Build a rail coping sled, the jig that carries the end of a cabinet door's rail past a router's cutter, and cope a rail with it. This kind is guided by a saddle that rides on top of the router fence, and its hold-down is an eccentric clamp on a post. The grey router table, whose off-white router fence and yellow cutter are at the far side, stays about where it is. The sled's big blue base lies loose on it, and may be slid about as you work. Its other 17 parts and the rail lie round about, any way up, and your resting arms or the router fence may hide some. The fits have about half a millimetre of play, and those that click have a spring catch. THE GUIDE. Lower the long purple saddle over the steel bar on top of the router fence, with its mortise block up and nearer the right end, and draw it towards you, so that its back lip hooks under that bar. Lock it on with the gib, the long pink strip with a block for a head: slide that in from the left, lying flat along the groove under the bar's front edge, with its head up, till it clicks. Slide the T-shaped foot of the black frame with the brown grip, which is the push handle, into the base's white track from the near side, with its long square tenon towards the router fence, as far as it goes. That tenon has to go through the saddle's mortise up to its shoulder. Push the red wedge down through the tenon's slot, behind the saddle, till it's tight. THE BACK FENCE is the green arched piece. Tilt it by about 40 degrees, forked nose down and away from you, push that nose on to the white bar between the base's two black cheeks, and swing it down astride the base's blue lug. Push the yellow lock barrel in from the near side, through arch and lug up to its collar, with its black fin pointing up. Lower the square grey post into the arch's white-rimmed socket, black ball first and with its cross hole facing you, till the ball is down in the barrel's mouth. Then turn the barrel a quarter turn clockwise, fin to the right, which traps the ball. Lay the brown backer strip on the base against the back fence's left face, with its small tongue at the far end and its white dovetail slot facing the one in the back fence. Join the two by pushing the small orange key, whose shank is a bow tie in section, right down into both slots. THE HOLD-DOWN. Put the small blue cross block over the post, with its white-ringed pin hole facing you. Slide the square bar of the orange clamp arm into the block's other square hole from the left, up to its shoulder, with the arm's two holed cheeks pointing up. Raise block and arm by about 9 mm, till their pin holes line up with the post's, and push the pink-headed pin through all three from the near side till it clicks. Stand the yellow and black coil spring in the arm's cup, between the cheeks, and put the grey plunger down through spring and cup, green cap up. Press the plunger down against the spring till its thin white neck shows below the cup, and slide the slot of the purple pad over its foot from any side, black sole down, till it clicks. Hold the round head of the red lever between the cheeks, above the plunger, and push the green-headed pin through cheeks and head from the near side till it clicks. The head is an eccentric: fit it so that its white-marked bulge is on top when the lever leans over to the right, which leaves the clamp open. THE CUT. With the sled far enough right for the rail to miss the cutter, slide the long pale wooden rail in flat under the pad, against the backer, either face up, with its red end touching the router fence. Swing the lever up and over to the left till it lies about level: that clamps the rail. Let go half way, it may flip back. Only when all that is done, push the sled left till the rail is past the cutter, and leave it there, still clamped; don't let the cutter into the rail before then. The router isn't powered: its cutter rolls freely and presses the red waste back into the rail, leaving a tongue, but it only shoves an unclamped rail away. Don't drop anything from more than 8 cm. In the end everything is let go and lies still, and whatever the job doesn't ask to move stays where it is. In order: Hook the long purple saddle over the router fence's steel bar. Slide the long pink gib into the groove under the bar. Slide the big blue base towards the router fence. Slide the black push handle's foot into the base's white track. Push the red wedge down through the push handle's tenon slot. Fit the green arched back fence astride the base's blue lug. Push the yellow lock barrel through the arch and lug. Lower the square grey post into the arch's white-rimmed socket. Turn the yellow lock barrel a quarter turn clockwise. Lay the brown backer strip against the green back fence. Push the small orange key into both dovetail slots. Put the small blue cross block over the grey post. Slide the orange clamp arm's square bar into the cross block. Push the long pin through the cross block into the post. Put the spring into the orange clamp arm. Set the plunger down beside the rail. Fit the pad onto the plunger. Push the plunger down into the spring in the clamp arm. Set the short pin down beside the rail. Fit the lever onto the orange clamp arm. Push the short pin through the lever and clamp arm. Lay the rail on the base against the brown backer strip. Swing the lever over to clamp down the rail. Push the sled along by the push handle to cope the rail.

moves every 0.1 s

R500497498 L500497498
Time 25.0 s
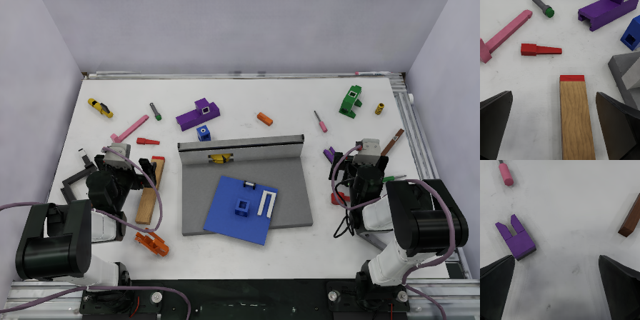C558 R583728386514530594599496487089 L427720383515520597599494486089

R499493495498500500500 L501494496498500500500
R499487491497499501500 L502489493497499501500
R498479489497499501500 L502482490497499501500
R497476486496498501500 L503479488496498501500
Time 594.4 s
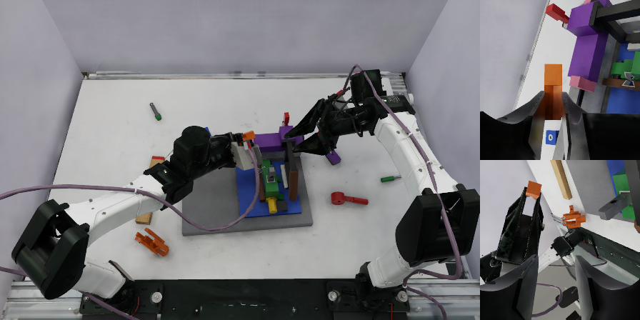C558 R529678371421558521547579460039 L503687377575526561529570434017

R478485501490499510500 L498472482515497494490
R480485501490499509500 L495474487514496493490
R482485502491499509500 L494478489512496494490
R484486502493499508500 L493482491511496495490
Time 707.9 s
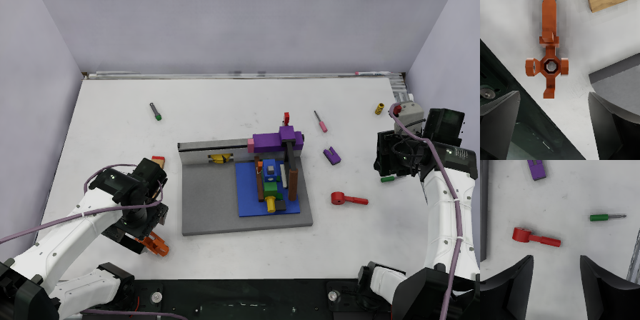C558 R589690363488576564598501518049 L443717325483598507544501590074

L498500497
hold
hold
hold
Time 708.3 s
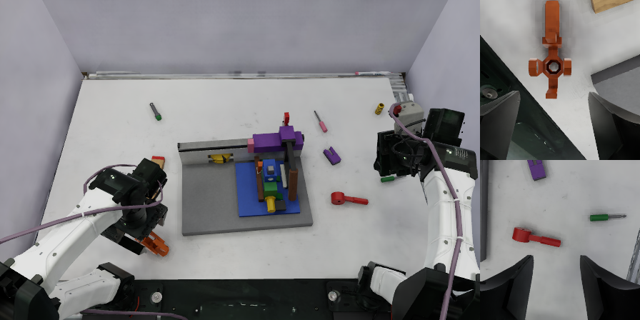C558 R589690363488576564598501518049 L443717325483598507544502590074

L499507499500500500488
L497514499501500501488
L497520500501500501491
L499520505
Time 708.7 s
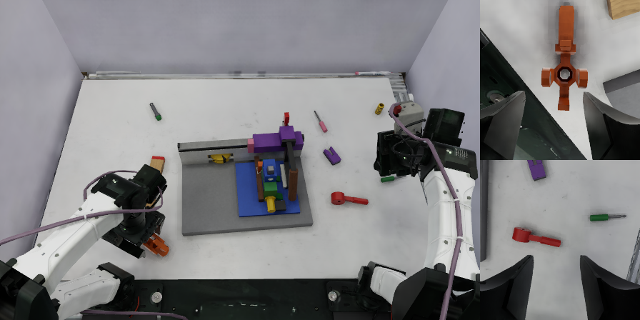C558 R589690363488576564598501518049 L441722322480598503544506589062

L501513509504500498500
L503511510504500498500
L503510511504500498500
L502511509503499498500
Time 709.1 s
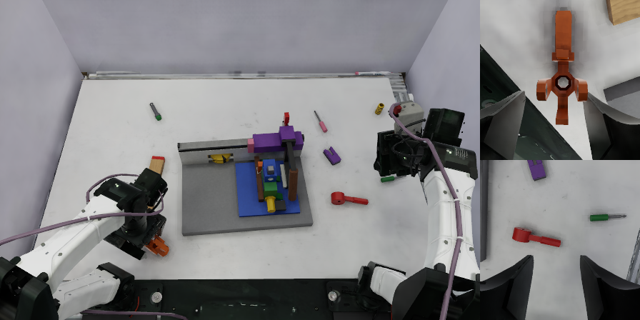C558 R589690363488576564598501518049 L441725322481598505545504589062

L502508509503499499500
L501508509503499499500
L502508509503499499500
L501509507
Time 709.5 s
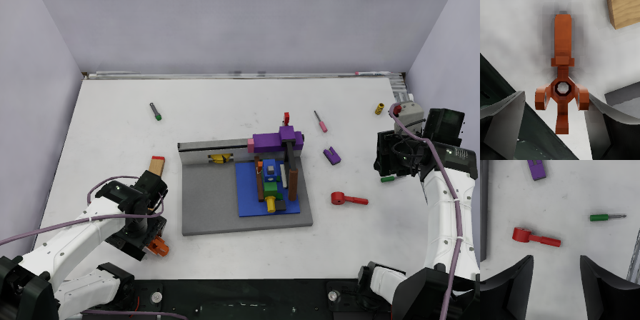C558 R589690363488576564598501518049 L441728322481598506546504589062

L501508507
L501507508
L501505508
L501504507
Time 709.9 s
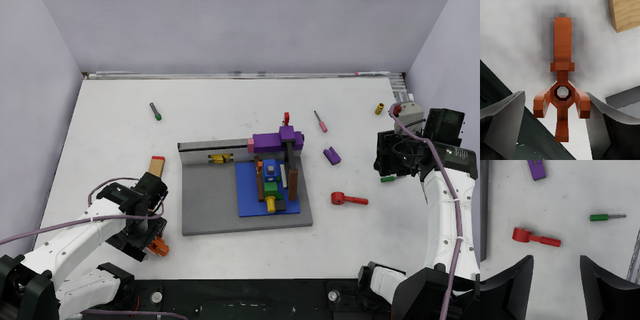C558 R589690363488576564598501518049 L441729323481598506546503589062

L501503507
L501502506
L501502506
L501502506
L501502506
L501502506
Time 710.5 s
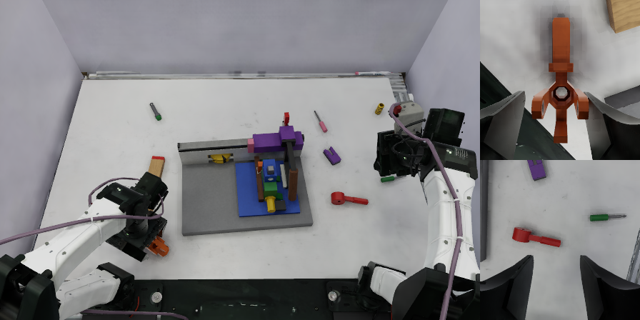C558 R589690363488576564598501518049 L441729323481598506546503589062

L501502506
L501501505
L500501504
L500500502
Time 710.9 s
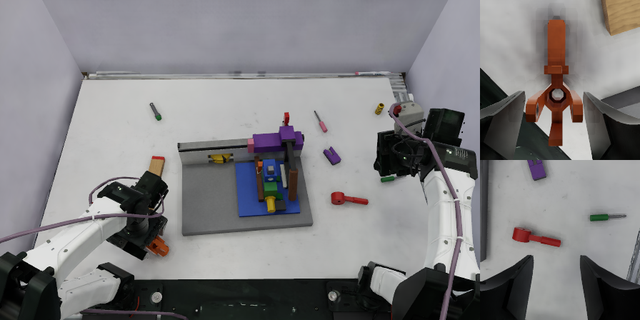C558 R589691363488576564598501518049 L441730324481598507545502589062

hold
hold
hold
L500500500500500500460
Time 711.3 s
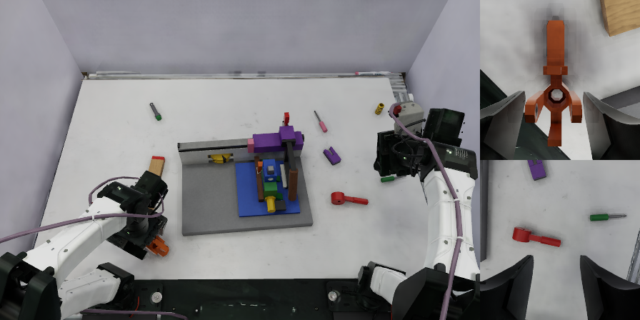C558 R589691363488576564598501518049 L441730324481598507545502589057

L500500500500500500460
L500500500500500500460
L500500499499500500462
L500500500499500500462
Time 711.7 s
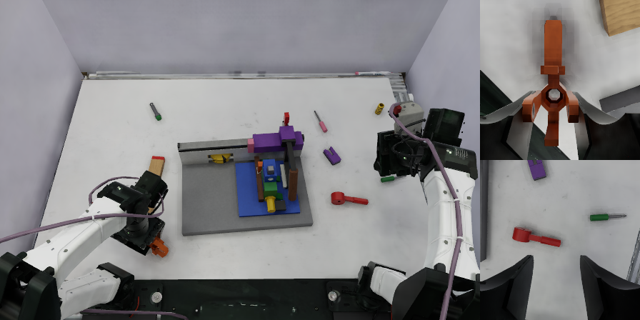C558 R589691363488576564598501518049 L441730324481598507545502589039

L500500500500500500462
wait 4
L500491499
L500481499
L500473500
L501466502500501499490
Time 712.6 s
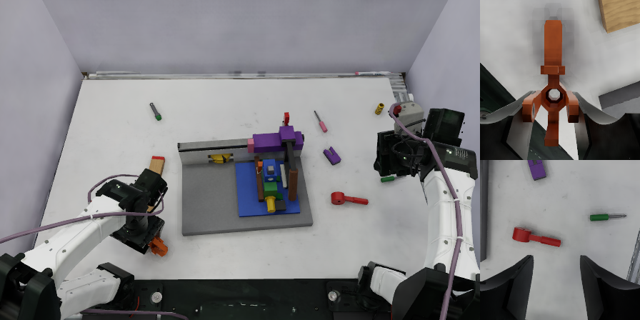C558 R589691363488576564598501518049 L441726325482598507545502589039

L504471504500505497490
L505479504498509497490
L510484505497515495490
L515486508497520493490
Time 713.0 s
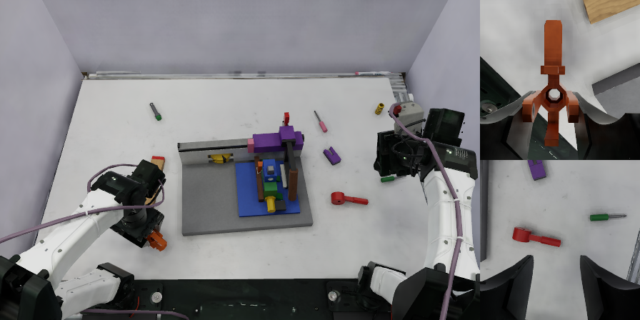C558 R589691363488576564598501518049 L442721327483598508552502585040

L519485512497524490490
L521485514498526489490
L523485517499527488490
L525485518501528487490
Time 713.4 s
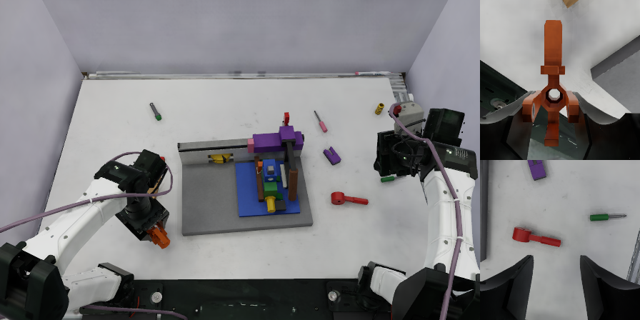C558 R589691363488576564598501518049 L445719329490599506570503572040

L526486520502528486490
L526486520503528486490
L526486521504528486490
L527485521505529486490
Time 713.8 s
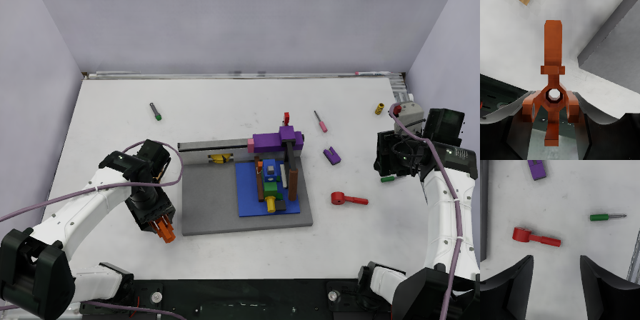C558 R589691363488576564598501518049 L450718334500600506585497552040

L527485522506529486490
L527485522507528486490
L527486522507528486490
L527486522508528486490
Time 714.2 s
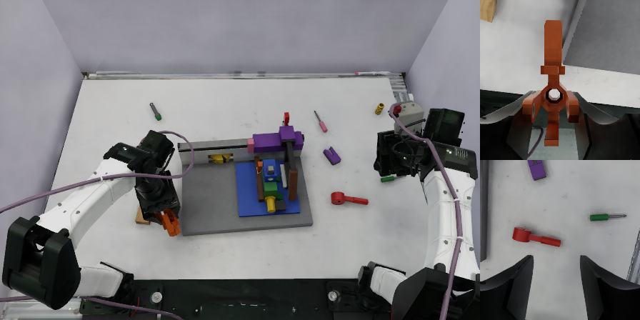C558 R589691363488576564598501518049 L454716338509599507595489529040

L528485522508529486490
L529485522509529486490
L529485522510529485490
L530486521511529485490
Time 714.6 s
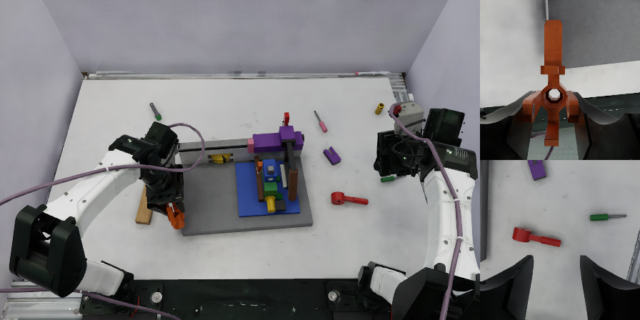C558 R589691363488576564598501518049 L458715343519598508598481505040

L530486521511529485490
L531485521512530485490
L532485522513529485490
L532485522513529485490
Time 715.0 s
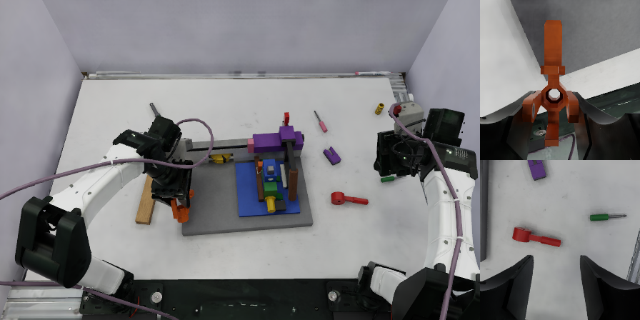C558 R589691363488576564598501518049 L462715347528596509595475480040

L533485521514529485490
L533485522514530485490
L534485521515530484490
L534485521515529484490
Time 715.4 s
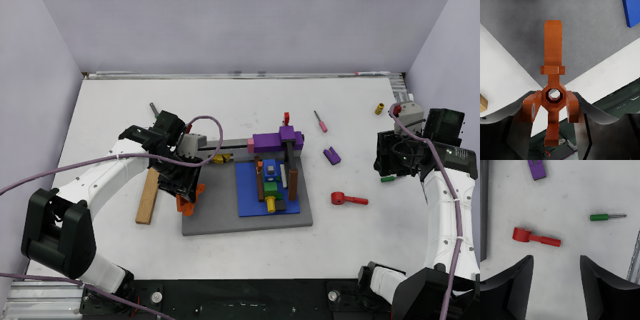C558 R589691363488576564598501518049 L466715352536593509585471456040

L534485521516529484490
L535484521517529484490
L535484522517529483490
L535483522518529483490
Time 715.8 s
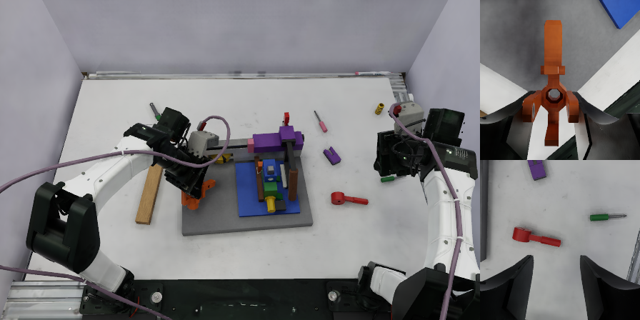C558 R589691363488576564598501518049 L471715356544589509570471435040

L535483522518528483490
L535483521519528483490
L536483521519528483490
L536483521519528483490
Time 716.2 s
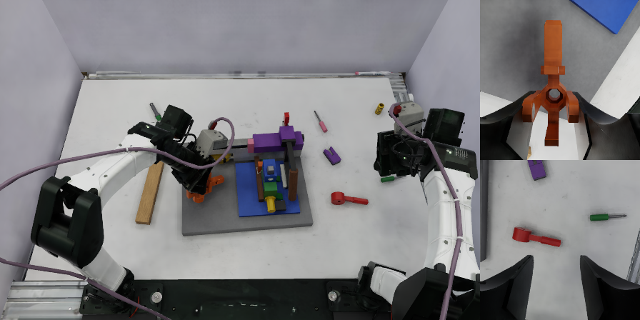C558 R589691363488576564598501518049 L475716360552585508552476418040

L536482520519527483490
L535482519519525483490
L534481517518524484490
L533481517518523484490
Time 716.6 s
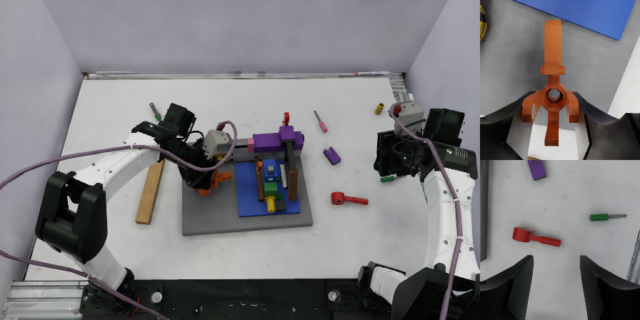C558 R589691363488576564598501518049 L479716364559580508534484407040

L532482515516521485490
L531482514515520485490
L530481513514518485490
L530481513514517485490
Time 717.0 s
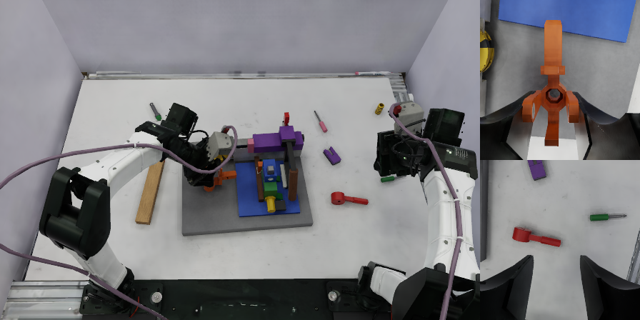C558 R589691363488576564598501518049 L481717367564577507520492402040

L529481512513516486490
L528481511512514486490
L528482508509512488490
L530481506507509488490
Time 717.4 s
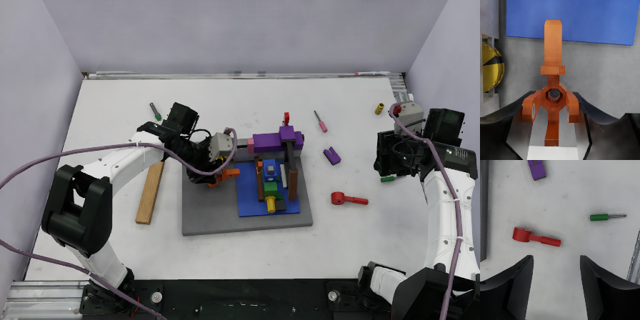C558 R589691363488576564598501518049 L484717369566574507512498401040

L531481504505508489490
L529480504504507489490
L528479505504506490490
L527479505504505490490
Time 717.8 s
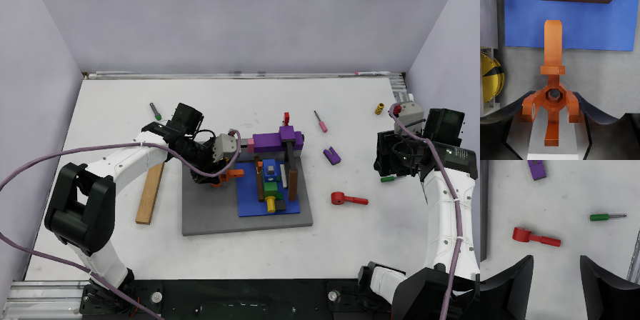C558 R589691363488576564598501518049 L486717369567574506509500400040

L526479504504505490490
L523480504503504490490
L521481504502503490490
L519481505502503490490
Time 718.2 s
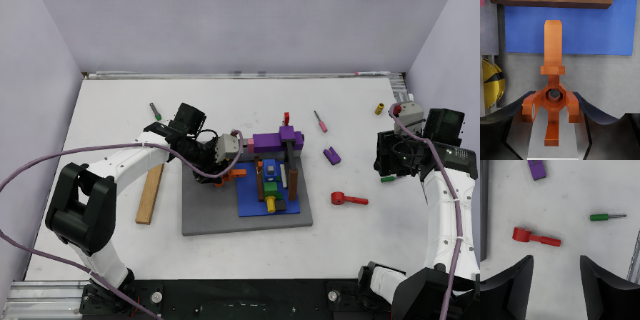C558 R589691363488576564598501518049 L488717369568573506508500400040

L520481504502503491490
L519481504502503491490
L520481503502504491490
L519481504502503491490
L519481504502503491490
L519481503502503491490
L519481503502504491490
L519481503502504491490
L519481503502504491490
L519481503502504491490
L518482503502504491490
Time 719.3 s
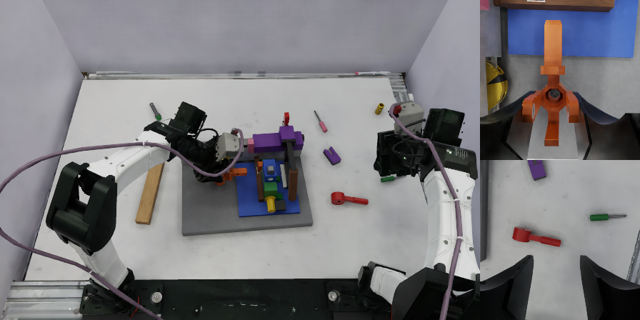C558 R589691363488576564598501518049 L488716370568573506508501400040

L517483502502503491490
L515486500501503492490
L514487500501503492490
L514487499501503493490
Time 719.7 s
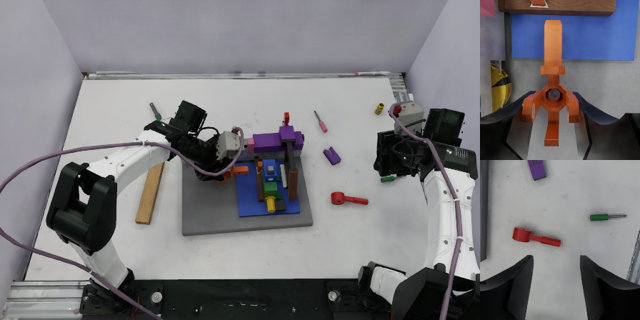C558 R589691363488576564598501518049 L489716370569572507508502400040

L514487499501503493490
L514488499501503493490
L513488499501503493490
L513488499501503493490
L513488499500503493490
L513488499500503493490
L515488499500503493490
L517487498500503493490
L519487498500503492490
L521487498500503492490
L521487499500503492490
L520487500500503492490
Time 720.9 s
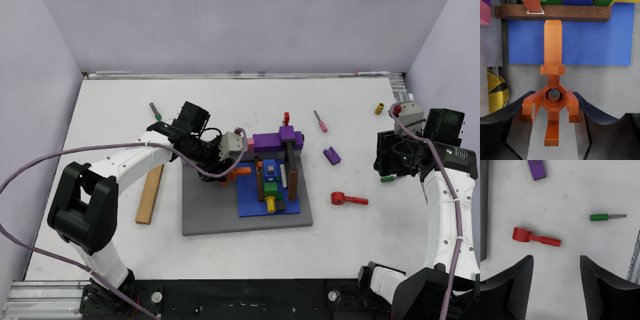C558 R589691363488576564598501518049 L491716370569572506508501400040

L519487500500503492490
L519486501500503492490
L518485501500503492490
L517485501501503492490
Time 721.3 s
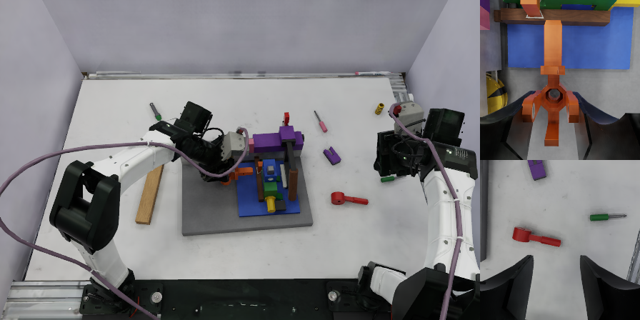C558 R589691363488576564598501518049 L492716370570572506508500400040

L515486500501503493490
L514486499501503493490
L514486499501503493490
L514486500501503493490
L514486500500503493490
L514486500500503493490
L514487499500503493490
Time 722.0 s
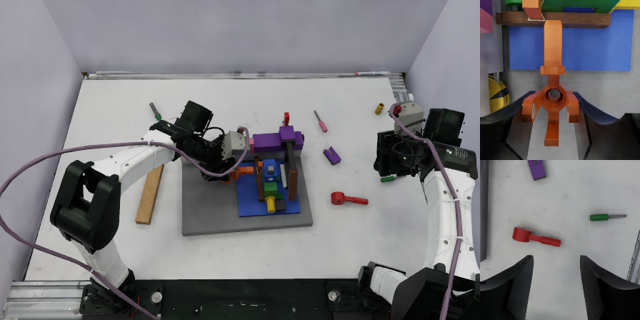C558 R589691363488576564598501518049 L493715370570571506508501400040

L513487498500503493490
L513488498500503493490
L513488498500503493490
L513488498500503493490
L513488498500503493490
L513488498500503493490
L512489498500503494490
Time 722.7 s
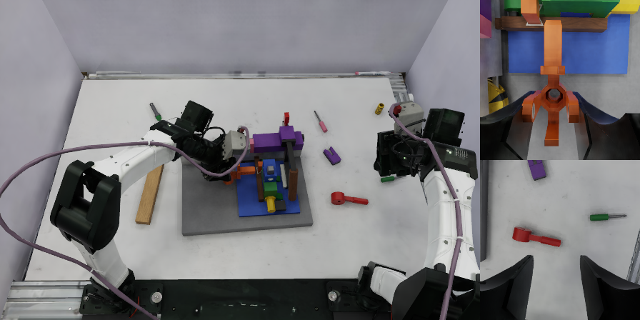C558 R589691363488576564598501518049 L494715370572570504506500400040

L509490500501502495490
L506492501501501497490
L503495501
L502496501
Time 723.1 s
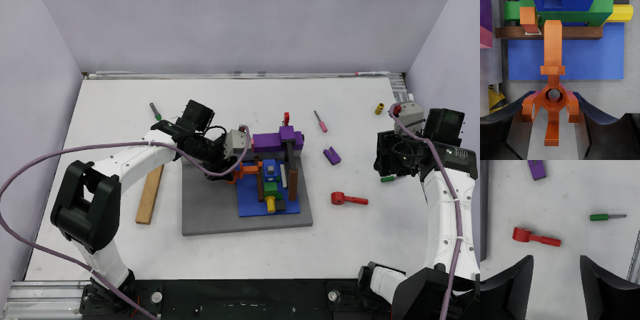C558 R589691363488576564598501518049 L496713369573568504505500400040

L502496501
L502496502
L501496502
L501497501
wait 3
L501499501
L503499500
L504498500
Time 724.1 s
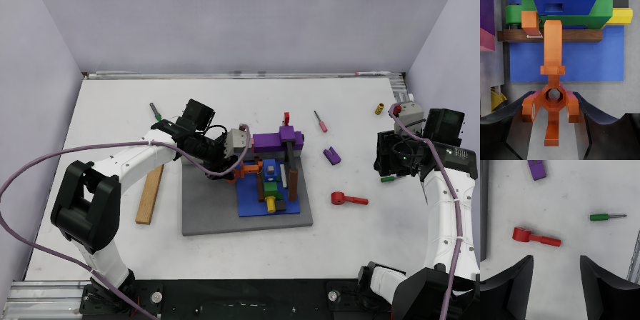C558 R589691363488576564598501518049 L496713370574567504505500400040

L505499501
L504499501
L503500502
L503501502
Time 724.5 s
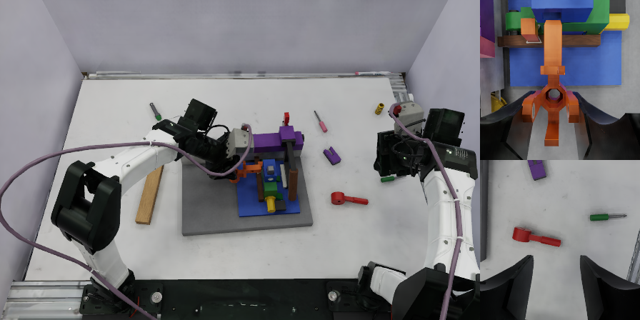C558 R589691363488576564598501518049 L498712369574567504505500400040

L502501502
L501502502
L500503502
L499504501
L499504501
L499504501
L499504502
L499504502
L499504501
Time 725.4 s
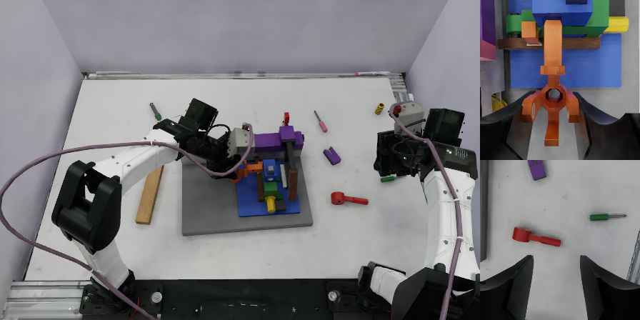C558 R589691363488576564598501518049 L498711369575566504505500400040

L499503501
L499503501
L499503501
L499503501
L499503501
L499503501
L499503501
L499503501
L499502501
L499502501
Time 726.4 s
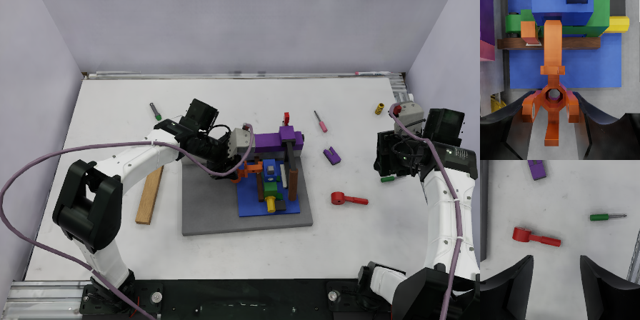C558 R589691363488576564598501518049 L499712370575567503505500400040

hold
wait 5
L501500500500498502490
L504498500500498504490
L505498500500498503490
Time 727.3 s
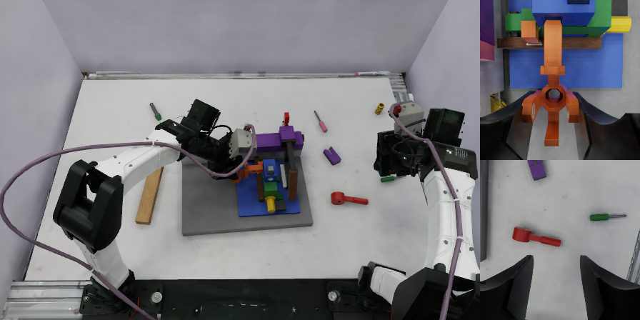C558 R589691363488576564598501518049 L499712370573568505506501400040

L505497501
L503499500
L504499500
L506499501
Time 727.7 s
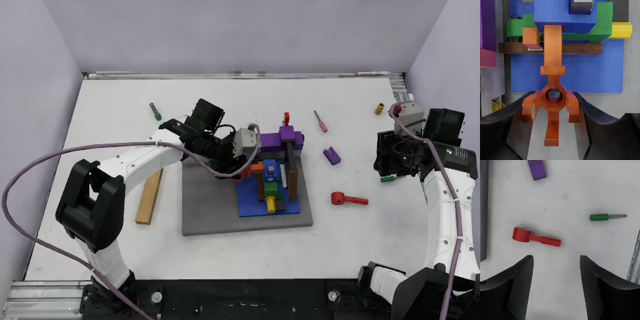C558 R589691363488576564598501518049 L501712370573569505507501400040

L508499501500500500490
L507500501
L508500501501500499490
L508500501
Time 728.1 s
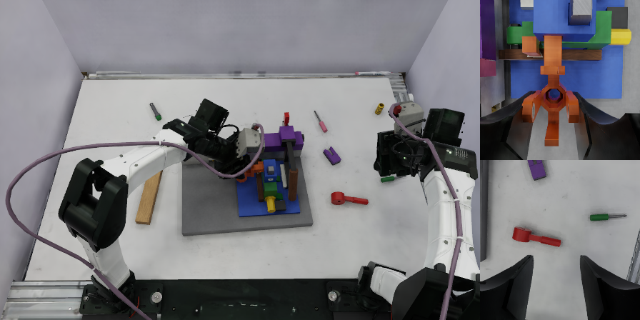C558 R589691363488576564598501518049 L503712370573568505506501400040

L509500502501500499490
L509499502
L509499502
L510499502
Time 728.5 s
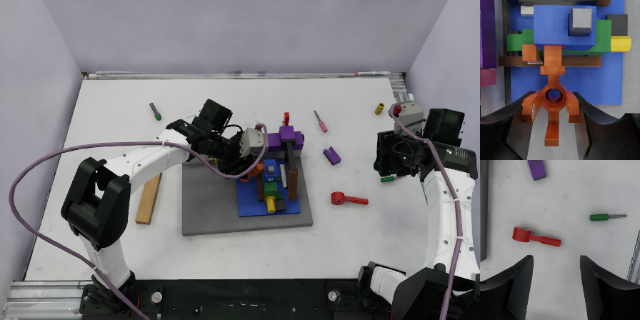C558 R589691363488576564598501518049 L506712370573568505506501400040

L510499502
L511499501
L500500500500500500490
L500500500
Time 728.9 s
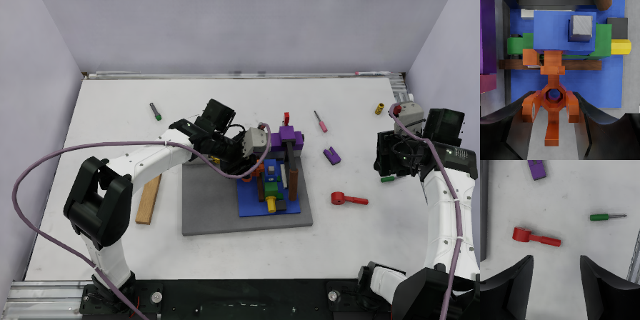C558 R589691363488576564598501518049 L507712370573568505507501400040

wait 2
L499500500501502500490
L498499501501503500490
L499500500501503500490
L499500500
L503499499
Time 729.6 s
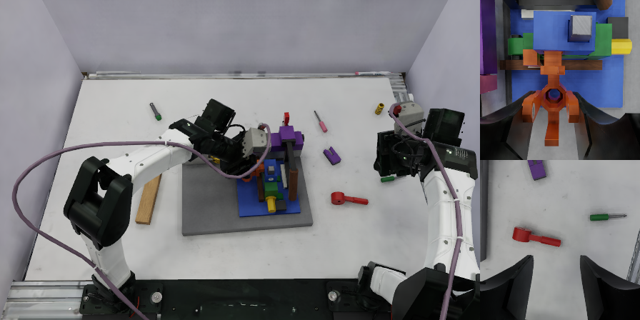C558 R589691363488576564598501518049 L507712370573568505506502400040

L506499499
L507499499
L508499500
L509499500
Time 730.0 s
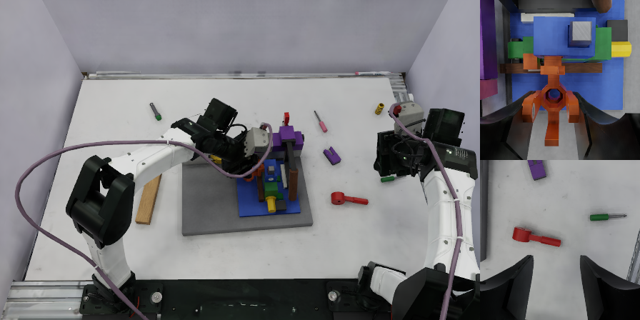C558 R589691363488576564598501518049 L508712370573568505505501400040

L508499500
L509499500
L510499500
L510499500
